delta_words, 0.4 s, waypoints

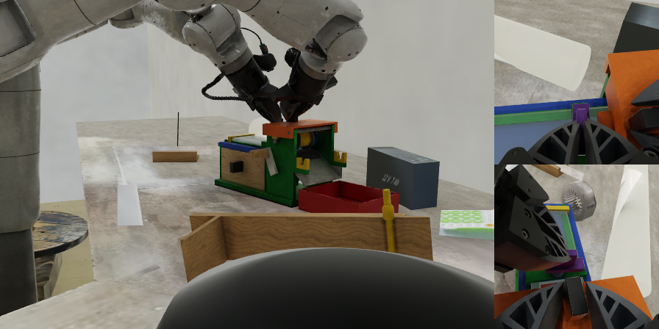R 99 115 1124, -23 65 72, 87 -20 45, 19. L 65 132 1166, 52 77 37, 58 0 -82, 8. Camera 294, 0 19 98, 100 0 0

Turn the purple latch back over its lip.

R left 2 down 3 away 2 tipaway 0 close 7 L down 1 tipnear 1 cw 16 tipleft 2 close 8
